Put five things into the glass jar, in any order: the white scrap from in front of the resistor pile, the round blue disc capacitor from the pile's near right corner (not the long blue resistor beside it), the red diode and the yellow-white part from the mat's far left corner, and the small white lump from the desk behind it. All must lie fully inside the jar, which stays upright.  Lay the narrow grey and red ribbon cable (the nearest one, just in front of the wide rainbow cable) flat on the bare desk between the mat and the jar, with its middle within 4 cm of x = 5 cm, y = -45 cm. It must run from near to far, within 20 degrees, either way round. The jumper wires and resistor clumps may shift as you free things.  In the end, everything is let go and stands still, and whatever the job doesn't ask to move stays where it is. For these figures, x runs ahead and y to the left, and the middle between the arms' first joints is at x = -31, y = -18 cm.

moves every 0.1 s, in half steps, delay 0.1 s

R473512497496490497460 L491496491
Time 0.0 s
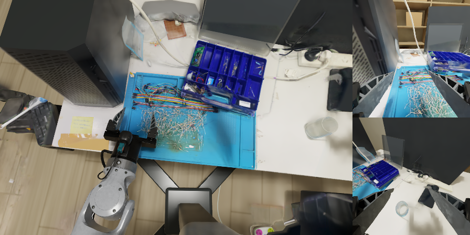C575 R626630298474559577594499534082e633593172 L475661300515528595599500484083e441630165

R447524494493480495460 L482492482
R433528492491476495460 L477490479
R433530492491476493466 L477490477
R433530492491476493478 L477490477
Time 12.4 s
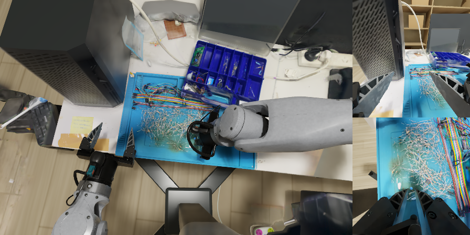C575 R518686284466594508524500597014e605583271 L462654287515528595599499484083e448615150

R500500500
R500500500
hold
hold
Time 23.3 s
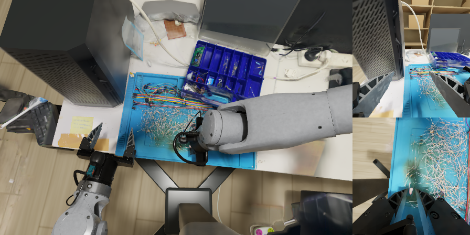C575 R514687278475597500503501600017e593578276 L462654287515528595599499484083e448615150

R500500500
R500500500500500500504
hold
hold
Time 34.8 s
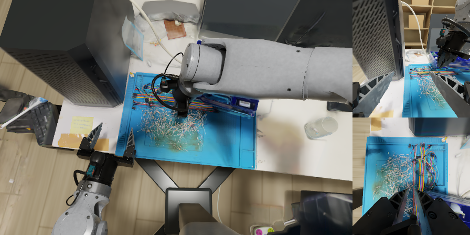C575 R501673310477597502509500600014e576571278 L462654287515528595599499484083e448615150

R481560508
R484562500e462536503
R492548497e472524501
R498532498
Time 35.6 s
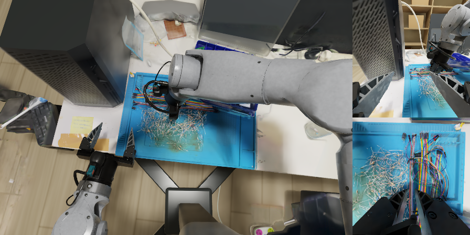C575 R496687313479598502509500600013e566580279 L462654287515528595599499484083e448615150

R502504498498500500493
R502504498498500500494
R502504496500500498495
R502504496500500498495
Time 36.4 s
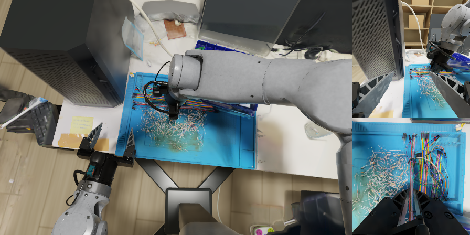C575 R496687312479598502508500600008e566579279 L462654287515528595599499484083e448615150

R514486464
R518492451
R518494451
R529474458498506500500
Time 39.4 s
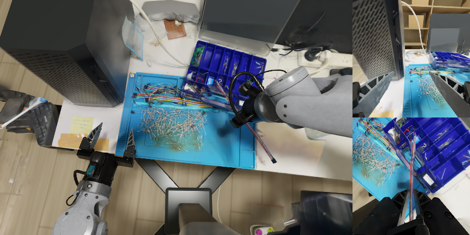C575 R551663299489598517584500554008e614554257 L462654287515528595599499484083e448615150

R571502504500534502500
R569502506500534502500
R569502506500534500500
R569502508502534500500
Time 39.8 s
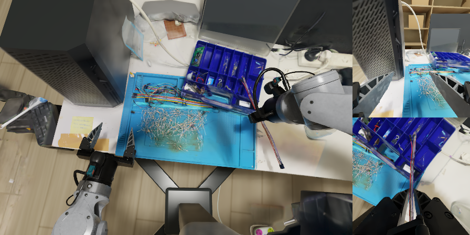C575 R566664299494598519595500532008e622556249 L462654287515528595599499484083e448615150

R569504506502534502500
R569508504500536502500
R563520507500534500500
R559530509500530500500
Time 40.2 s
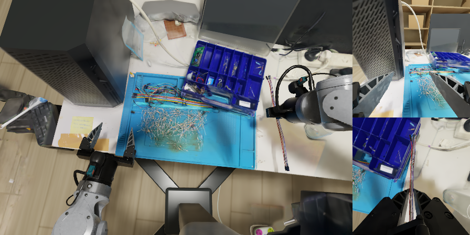C575 R579666300498598521600500508008e628558243 L462654287515528595599499484083e448615150

R547548506500518500500
R537562506500510500500
R526570501498506500500
R524572501498506498500
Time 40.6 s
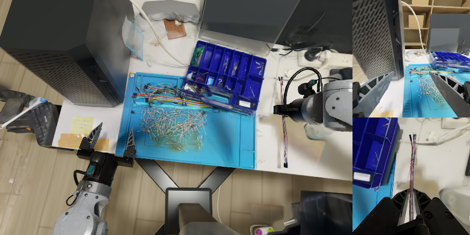C575 R588675302500598522600501496008e630563243 L462654287515528595599499484083e448615150

R516566500
R510558499
R504536498
R502520498
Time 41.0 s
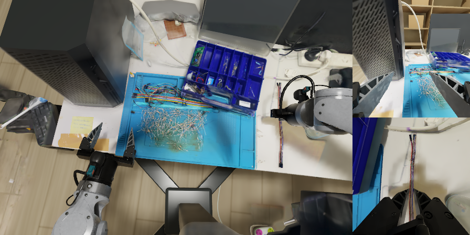C575 R591686302501598521600500493008e628567248 L462654287515528595599499484083e448615150

R500508502500500500514
R500504502500500500509
hold
hold
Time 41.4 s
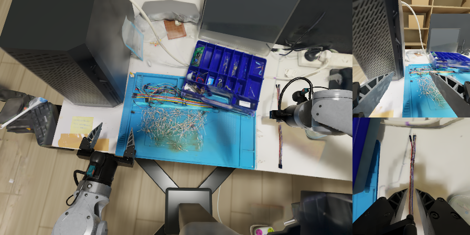C575 R591688302502598521600500493017e628568249 L462654287515528595599499484083e448615150

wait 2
R500488500
R500476500
R499448488
R495428478
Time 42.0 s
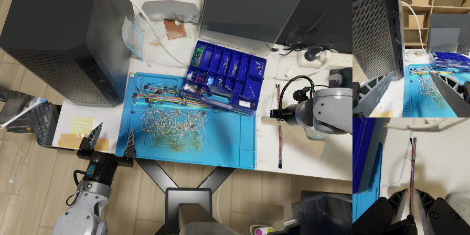C575 R591685302502598520600499494017e629567247 L462654287515528595599499484083e448615150

R491414475
R491410475
R492444487
R496478502
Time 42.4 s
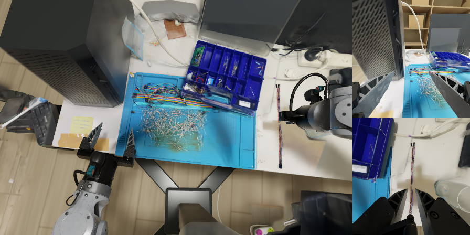C575 R590670296502598520600499493017e633562237 L462654287515528595599499484083e448615150

hold
hold
hold
R501498508502498498500e498498502
R498494536507490493500e488494522
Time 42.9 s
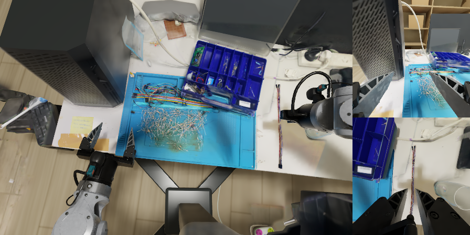C575 R590668297502598521600500494017e633562236 L462654287515528595599499484083e448615150

R487488574515476488500e473490546
R462486603518464486500e458490569
R424488620520454485500e440500590
R374494626523446489500e426514604
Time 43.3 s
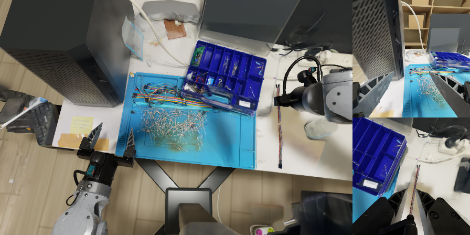C575 R584665314504594533599491512017e627561246 L462654287515528595599499484083e448615150

R318504612522440497500e410532609
R270514584519436504500e400552607
R236520550514436512500e393572597
R220522513508440519500e389586582
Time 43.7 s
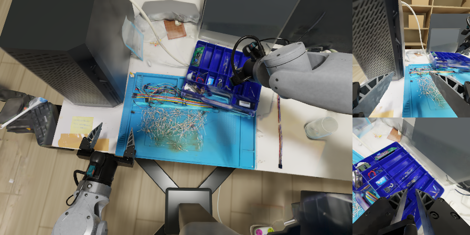C575 R546663337487587548585485551017e610568265 L462654287515528595599499484083e448615150

R228516482505448524500e393592563
R253510459501458526500e400590542
R295504450499468524500e415580526
R347502454496478521500e435562514
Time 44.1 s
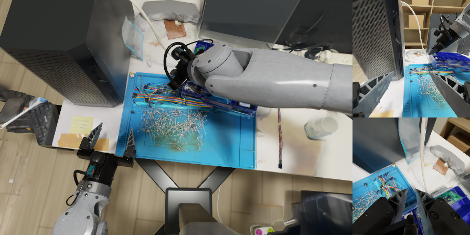C575 R495664335457580543565494576017e591584277 L462654287515528595599499484083e448615150

R410500469496488515500e460538505
R464502484498496504500e484516502
R491502495
hold
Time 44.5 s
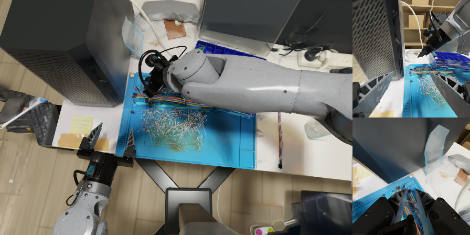C575 R479664330448577538559500581017e583591279 L462654287515528595599499484083e448615150

hold
hold
R481520510500500500504
R466540522
R458550523
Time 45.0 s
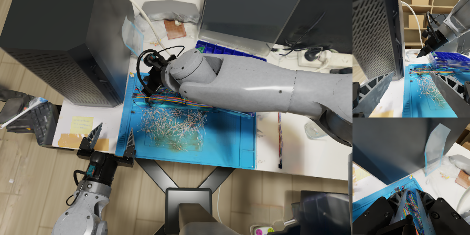C575 R477666332448577539559499581019e580593279 L462654287515528595599499484083e448615150

R458550521
R456550521
R460546519498502500500
R473530511
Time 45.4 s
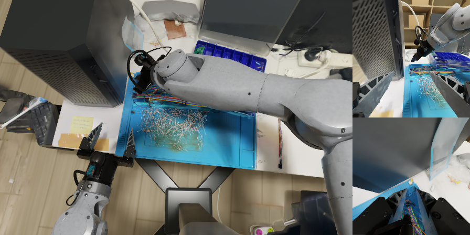C575 R470676337449577538559500580020e568598278 L462654287515528595599499484083e448615150

R477524509
R479526513
R481526508
R483520506
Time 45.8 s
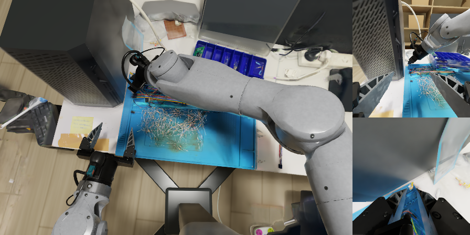C575 R465681340449577538560500580020e561602277 L462654287515528595599499484083e448615150

R487514506
R490512503
R494512501
R496514500
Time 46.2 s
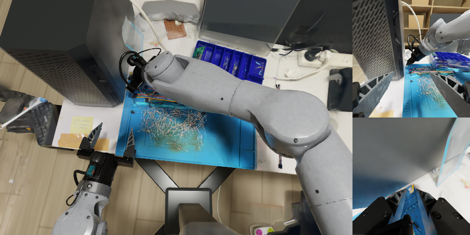C575 R463684341449577538560500580020e556604275 L462654287515528595599499484083e448615150

R496512500
R498508500
R498510498
R500512498
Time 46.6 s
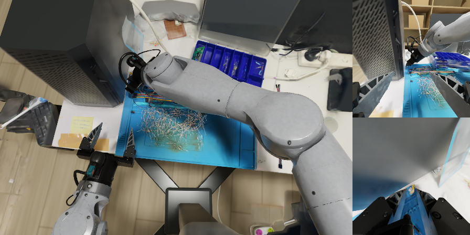C575 R462685341449577538560500580020e554605275 L462654287515528595599499484083e448615150

R502510498
R504510498
R504508498
R504508498
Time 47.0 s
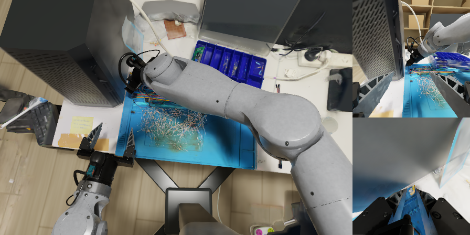C575 R462686341448576539560500580020e554606274 L462654287515528595599499484083e448615150

R506508497
R506508497
R504508498
R506508497
R506508497
R506508497500500500495
R506508497500500500495
R506508497500500498491
R504508498498500498492
R504506498498500498494
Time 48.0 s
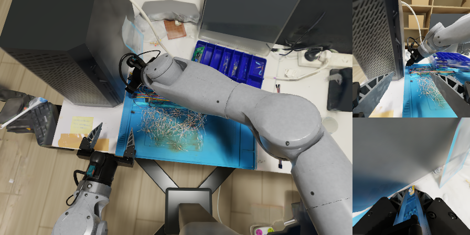C575 R462686341448576539560500580012e554606274 L462654287515528595599499484083e448615150

R504506498500500498495
R503506496500500498495
R503506496500500498495
R504494498498500500505
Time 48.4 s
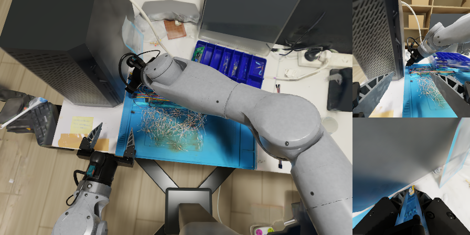C575 R462686341448576539560500580011e554606274 L462654287515528595599499484083e448615150

R504484498
R504444500
R502408504
R525402491
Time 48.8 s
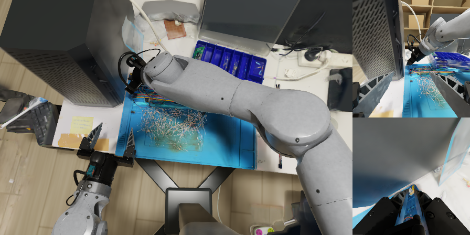C575 R463681339449578537560501580011e558603276 L462654287515528595599499484083e448615150

R551420472
R551448472
R537464486
R523474489
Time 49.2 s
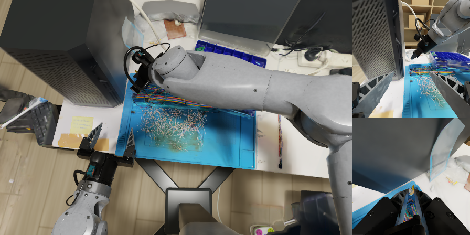C575 R471669334449577538560501580011e572595279 L462654287515528595599499484083e448615150

R517478492
R511480495
R510484497
R508484497
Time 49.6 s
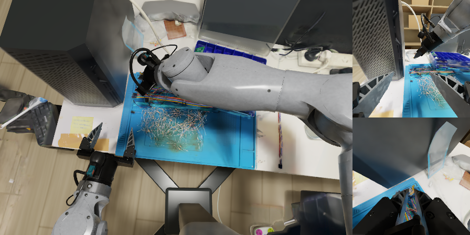C575 R474666332449577538560501580011e577593279 L462654287515528595599499484083e448615150

R506484499
R506484499
R506486499
R506486497
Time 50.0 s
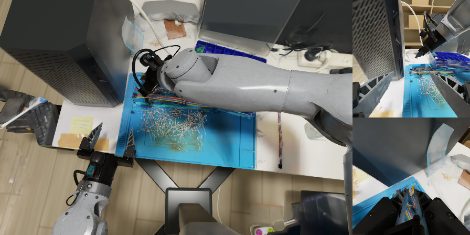C575 R476665330449577538560501580011e579593279 L462654287515528595599499484083e448615150

R502486500
R498488504
R498490504
R498490504
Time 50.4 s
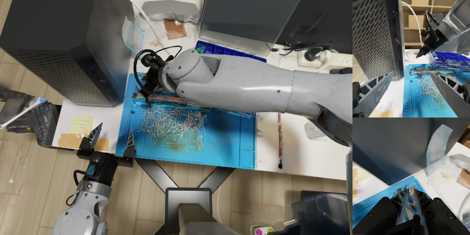C575 R477665330449577538560501580011e581592279 L462654287515528595599499484083e448615150

R497490504
R497490504
R498494502
R498496502
hold
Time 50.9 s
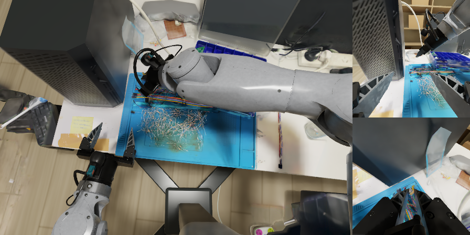C575 R477664330448577538560500580011e581592279 L462654287515528595599499484083e448615150

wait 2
R506500503502500498500e502496500
R530498515507496493500e514484500
R564498531512492486500e530466498
R600494546516488480500e546450495
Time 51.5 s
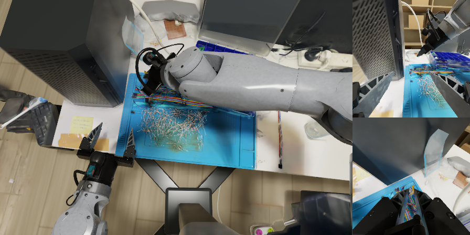C575 R480663332450577539558496581011e583589278 L462654287515528595599499484083e448615150

R634488557517486474500e559438487
R670484558516488468500e570426478
R700478553514488464500e578418464
R726472539509490461500e587416451
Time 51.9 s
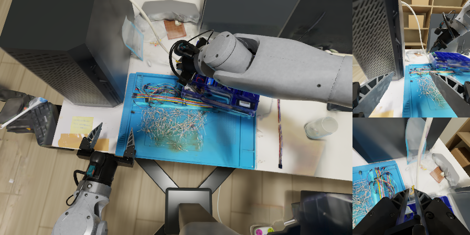C575 R508662341460581543545477586011e594577275 L462654287515528595599499484083e448615150

R748468519503496459500e589418437
R759468491495500462500e591424423
R755468463490504465500e588436411
R744472435484508470500e585450403
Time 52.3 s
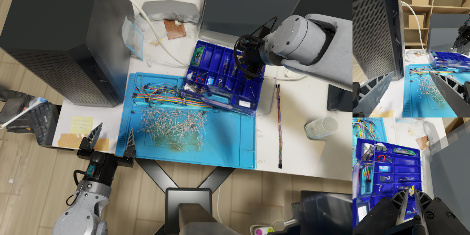C575 R558657341483590540532467589010e611562262 L462654287515528595599499484083e448615150

R719482407477510477500e578466398
R688492389474512485500e572484399
R653500379475512491500e565498402
R616510377473510495500e554510411
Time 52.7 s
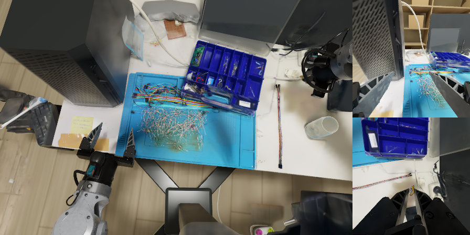C575 R600655321500597523531478592010e626556243 L462654287515528595599499484083e448615150

R581516384474508501500e545518422
R554518397478506503500e537522435
R532516416482504504500e528524448
R515514440487502506500e518520464
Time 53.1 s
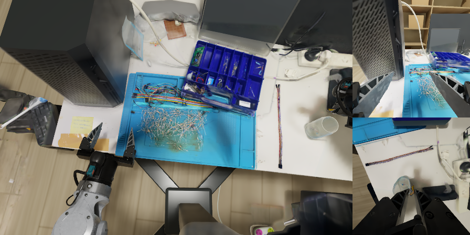C575 R616659298502600505535495594010e635559229 L462654287515528595599499484083e448615150

R506510467492502503500e510514481
R503504488e505506491
R502500496
hold
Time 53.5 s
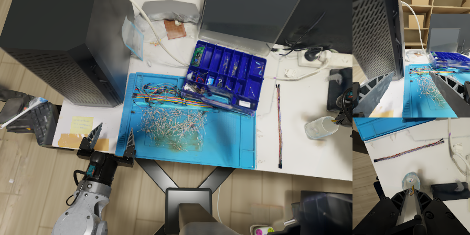C575 R618660292500600500536500593010e637561225 L462654287515528595599499484083e448615150

hold
R500502496
R500502496
R500502498
hold
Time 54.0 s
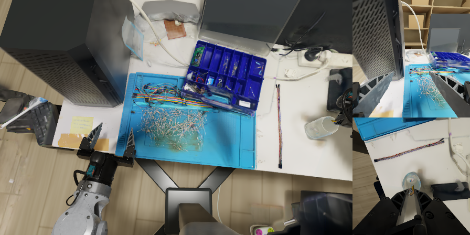C575 R618660292500600500536500593010e637561225 L462654287515528595599499484083e448615150

hold
R500520500
R496540502
R496544498
R498538496
R500522498498500500514
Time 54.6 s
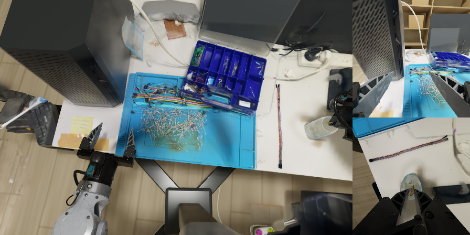C575 R617666292500600500536500593010e637563227 L462654287515528595599499484083e448615150

R500508498500500500509
hold
hold
hold
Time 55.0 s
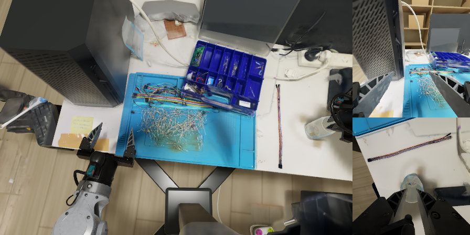C575 R617668291500600500536500593019e637564228 L462654287515528595599499484083e448615150

hold
R500476502
R500452502
R501426506
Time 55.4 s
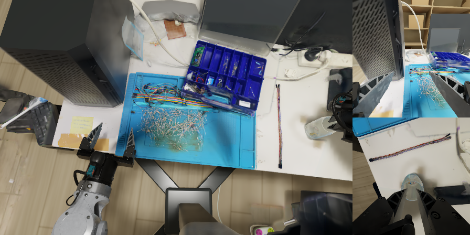C575 R617666291500600499536501593019e637563227 L462654287515528595599499484083e448615150

R501412506
R501442508
R501478506
hold
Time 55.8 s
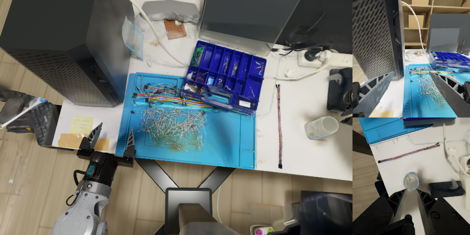C575 R617653292500600500536500593019e637559223 L462654287515528595599499484083e448615150

hold
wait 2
R501498506e498496504
R497494523504500500500e493490513
R491490543510500499500e485482524
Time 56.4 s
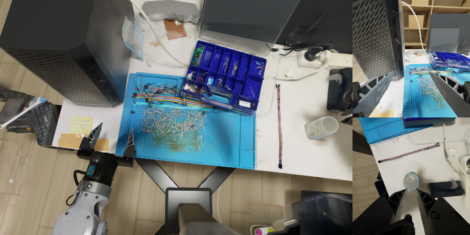C575 R617653293500600501536499593019e636558224 L462654287515528595599499484083e448615150

R484486566516500496500e478474537
R470484586520500496500e468470552
R450486603522498497500e458470567
R423490616524494501500e449476581
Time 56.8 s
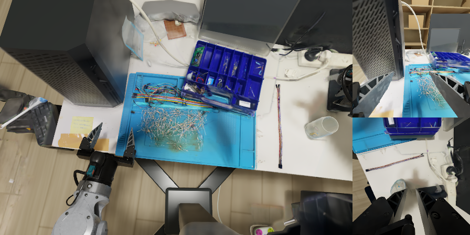C575 R611649308501599514537486592019e631554232 L462654287515528595599499484083e448615150

R394498623525492503500e438486592
R359510622525494507500e430498601
R324524612524494513500e420512606
R296538595520494520500e412530605
